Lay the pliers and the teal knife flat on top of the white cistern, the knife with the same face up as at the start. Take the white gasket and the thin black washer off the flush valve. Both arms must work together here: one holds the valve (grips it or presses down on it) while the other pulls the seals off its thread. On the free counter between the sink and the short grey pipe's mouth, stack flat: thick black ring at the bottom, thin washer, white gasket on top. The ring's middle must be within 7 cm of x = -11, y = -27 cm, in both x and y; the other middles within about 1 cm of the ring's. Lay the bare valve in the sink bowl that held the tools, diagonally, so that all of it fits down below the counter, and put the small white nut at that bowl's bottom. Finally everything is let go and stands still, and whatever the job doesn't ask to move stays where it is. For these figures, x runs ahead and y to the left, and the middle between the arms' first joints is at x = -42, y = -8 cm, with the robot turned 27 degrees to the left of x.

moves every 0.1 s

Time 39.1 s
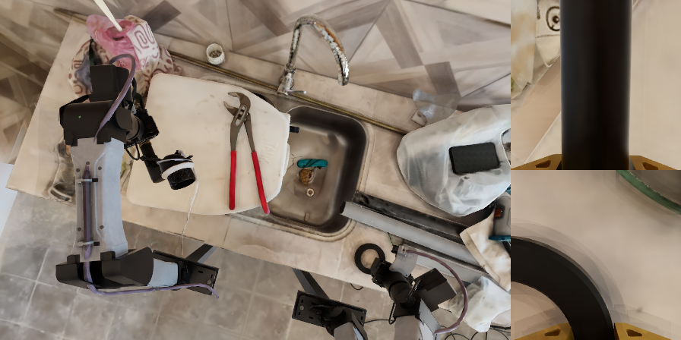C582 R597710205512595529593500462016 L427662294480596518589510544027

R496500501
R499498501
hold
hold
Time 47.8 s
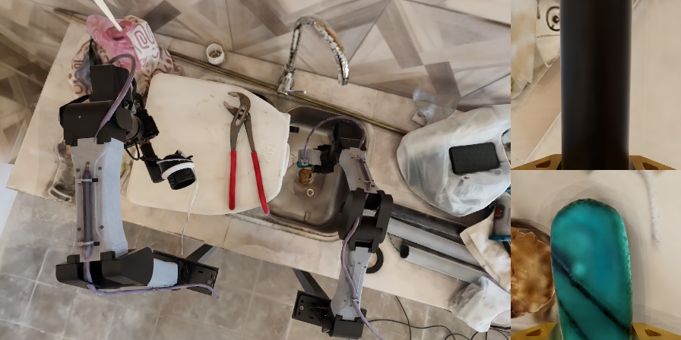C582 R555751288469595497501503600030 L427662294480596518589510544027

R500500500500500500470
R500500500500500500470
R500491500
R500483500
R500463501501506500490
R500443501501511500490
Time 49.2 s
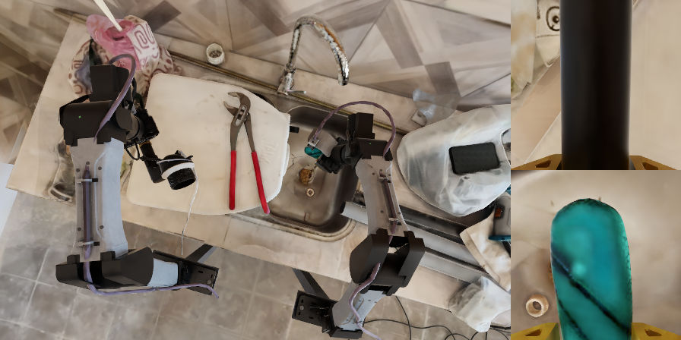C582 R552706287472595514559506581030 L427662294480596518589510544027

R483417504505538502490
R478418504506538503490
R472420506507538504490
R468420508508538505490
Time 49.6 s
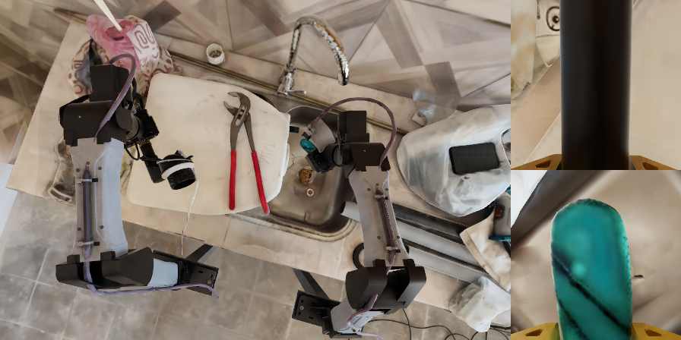C582 R542690286476595521582509557030 L427662294480596518589510544027

R465423512509538504490
R464427512509539504490
R464440512506538503490
R466452511503537502490
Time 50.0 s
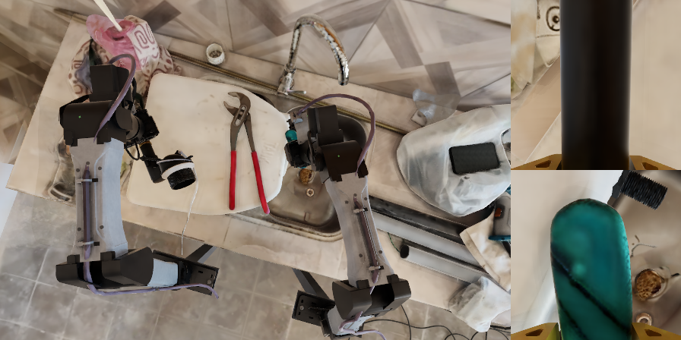C582 R527675287481594527595511528030 L427662294480596518589510544027

R471469513502534502490
R476490513499531501490
R486504511498525500490
R491505511501519499490
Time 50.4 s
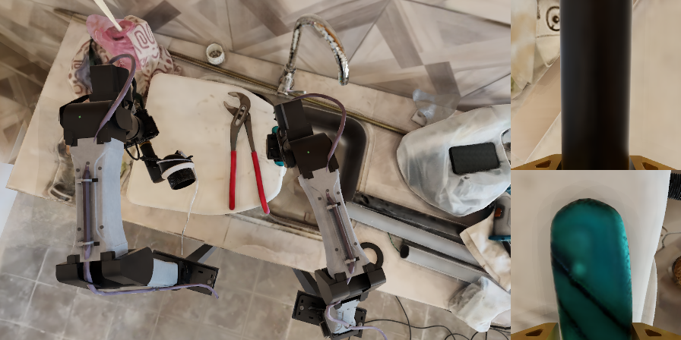C582 R516676289486596525599513503030 L427662294480596518589510544027

R496499510503514499490
R497496510505511499490
R498497510504508499490
R499499508503506498490
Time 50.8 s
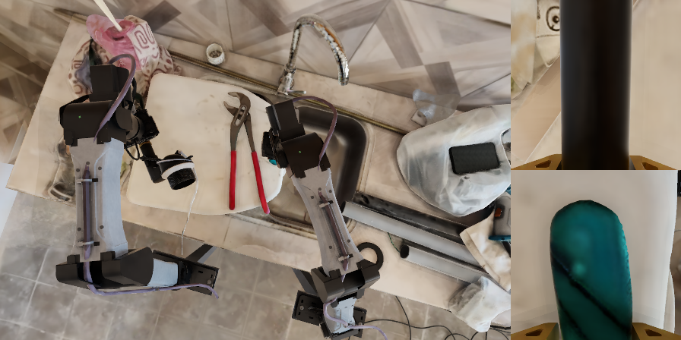C582 R514677290488595527599514494030 L427662294480596518589510544027

R501498506503504498490
R502498506503503498490
R502498505502502498490
R503498504502501498490
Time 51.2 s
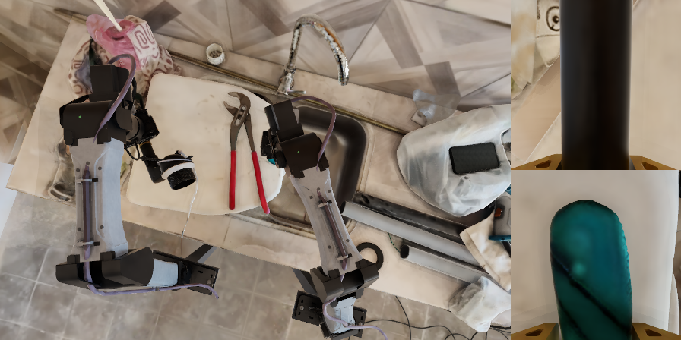C582 R514677290488595528599514492030 L427662294480596518589510544027

R503498505502501498490
R503498505502501498490
R503498504502501498490
R503498504
R502498503
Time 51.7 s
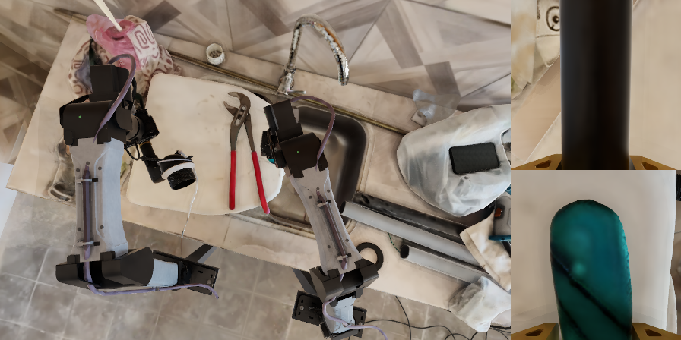C582 R514677291490595529599513492030 L427662294480596518589510544027

R502498503
R501498502
R501497501
R500497501
R500497501
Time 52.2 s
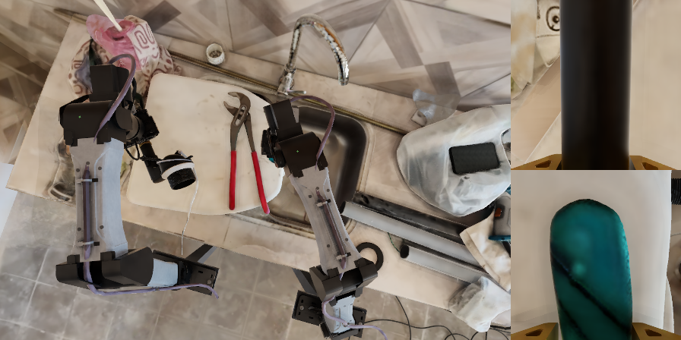C582 R514677291491595529599512492030 L427662294480596518589510544027

R500497501
R500497500
R500497500
R500497500
R500497500
R500497500
R500498500
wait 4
R500498499500500500516
R500498499500500500516
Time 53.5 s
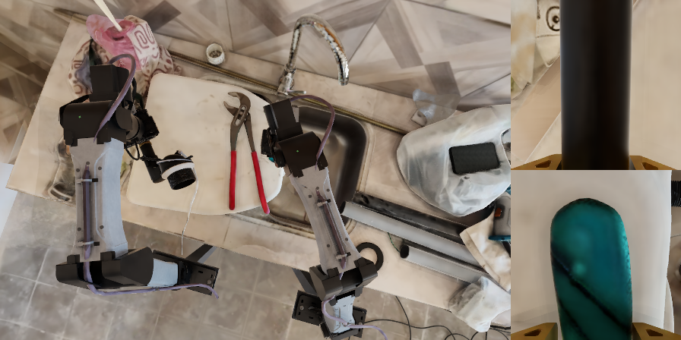C582 R514677291491595530599512492038 L427662294480596518589510544027

R500498499500500500514
hold
hold
hold
R499492498501500501500
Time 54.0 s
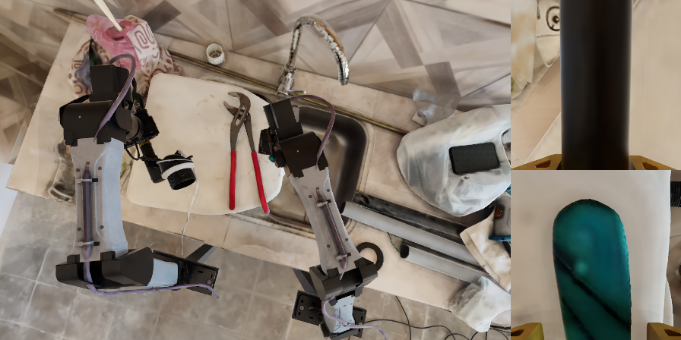C582 R514677291491595530599512492045 L427662294480596518589510544027

R498484497503500501500
R492469490507500504506
R485455483511500507506
R473450471517500511511
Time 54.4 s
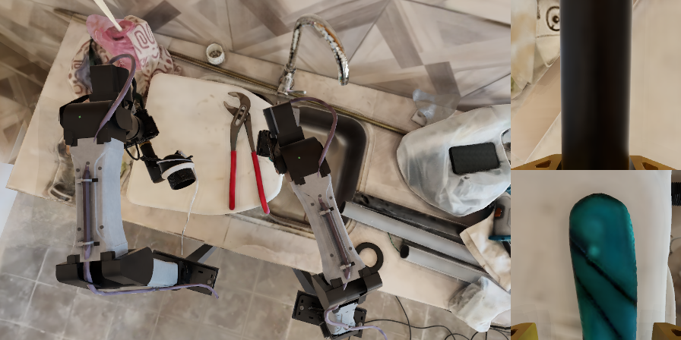C582 R512671290488592537598516492053 L427662294480596518589510544027

R464455462519500514509
R461467453516500515513
R462478452514501515509
R464483453514502514513
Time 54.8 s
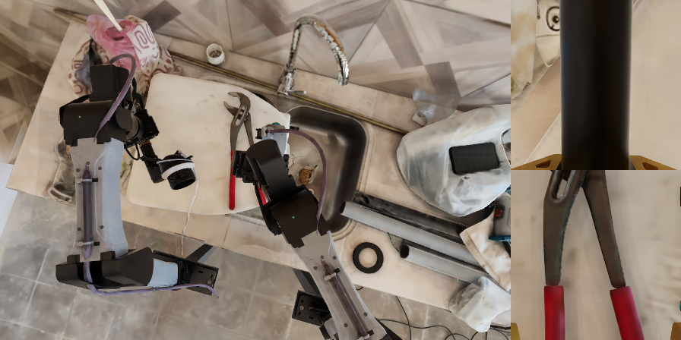C582 R498657278471577557594535501070 L427662294480596518589510544027

R466484454514503514510
R468483456515504514513
R471483459515505513508
R473487464515506513510
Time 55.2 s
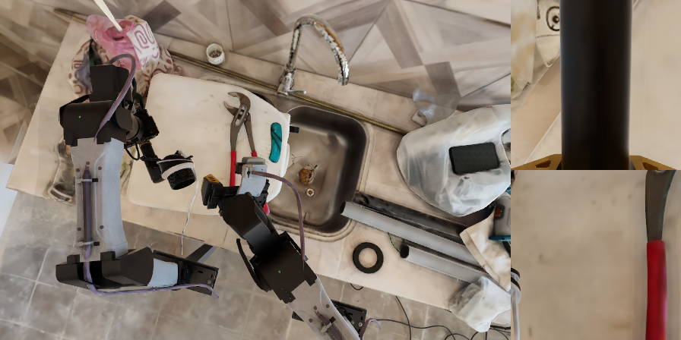C582 R483649264458558570586550511086 L427662294480596518589510544027

R474492469515506512507
R477499479515507512506
R479505486515508511500
R483511493515508510500
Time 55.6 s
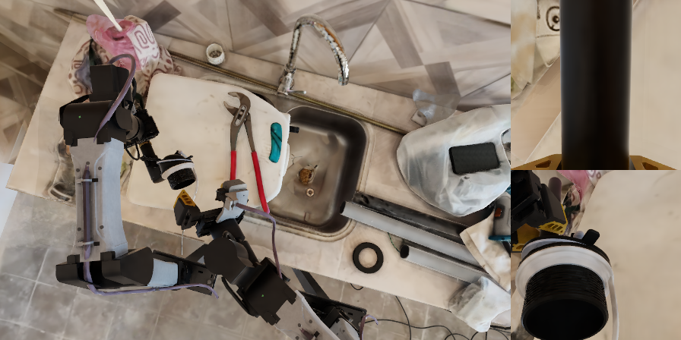C582 R471644258450532581575563521093 L427662294480596518589510544027

R484516498513508508500
R487526501509507503500
R489533502506506500500
R494529501504505498500
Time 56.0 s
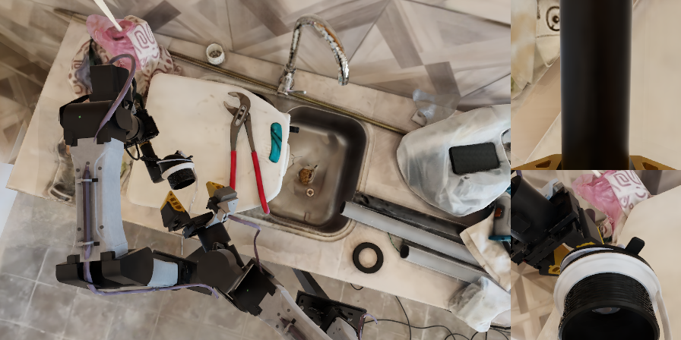C582 R464644258451514586568569527093 L427662294480596518589510544027

R497524500503504497500
R500520499501503495500
R502519498500502495500
R502518497499501495500
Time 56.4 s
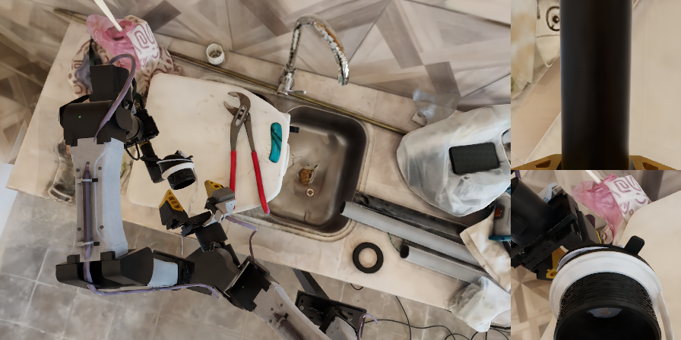C582 R463645259453512588568569527093 L427662294480596518589510544027

R502518497499501495500
R502518497499501495500
R502518497499500495500
R501515497499500496500
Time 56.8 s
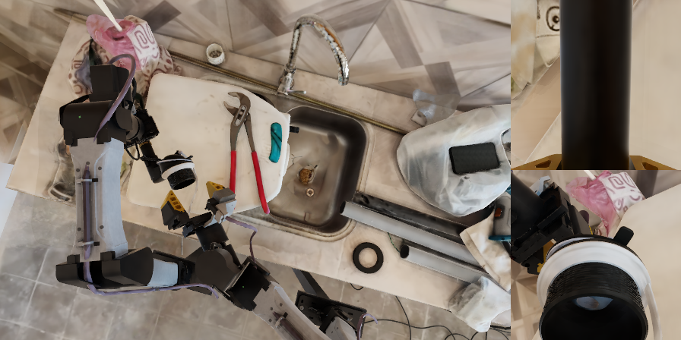C582 R464648259454513588569567526093 L427662294480596518589510544027

R500509498
R500503499
hold
hold
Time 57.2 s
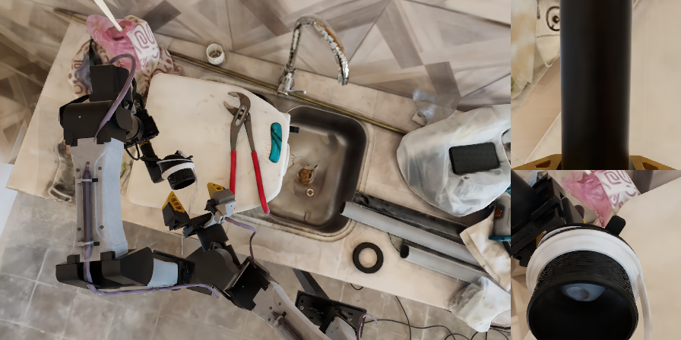C582 R464650258454514588571566526093 L427662294480596518589510544027

hold
R491502507501499501500
R484503512502498501500
R483504513
R484493515502498502500
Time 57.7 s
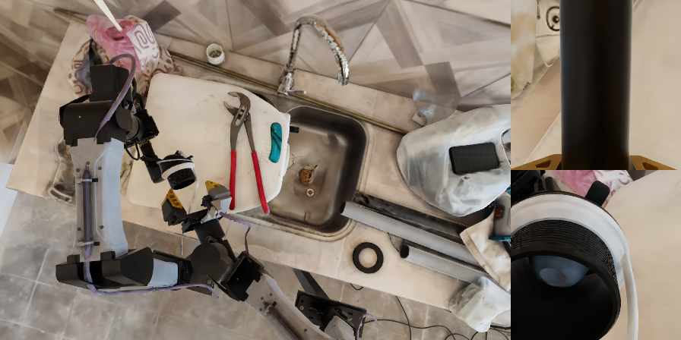C582 R461656260454517587573564526093 L427662294480596518589510544027

R486481517503498505500
R486479517503498505500
R490482514503498504500
R493484514502499503500
